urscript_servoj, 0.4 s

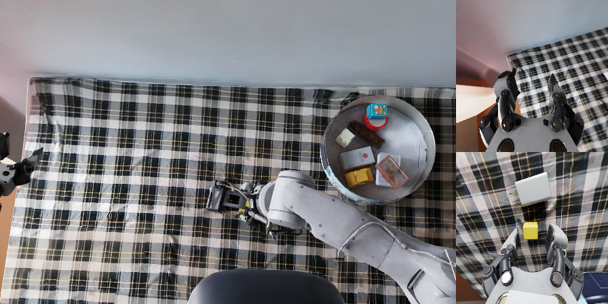R joints -33 -62 10 -94 -40 -15 64, 352 -3 24, 6 33 -94, 99 -16 1, 55. L joints 121 -39 -125 -109 31 -21 -31, 409 467 217, 82 -21 -53, -26 -97 -1, 60. Camera 187 30 1256, 23 2 -97, 8 -100 0
servoj([-0.5725, -1.0762, 0.1708, -1.6439, -0.6991, -0.2545, 1.1113]) # right
rq_move(139) # right
servoj([2.1070, -0.6876, -2.1882, -1.9016, 0.5337, -0.3690, -0.5408]) # left
rq_move(129) # left

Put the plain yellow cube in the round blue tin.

servoj([-0.5830, -1.0880, 0.1626, -1.6229, -0.7122, -0.2561, 1.0965]) # right
rq_move(228) # right
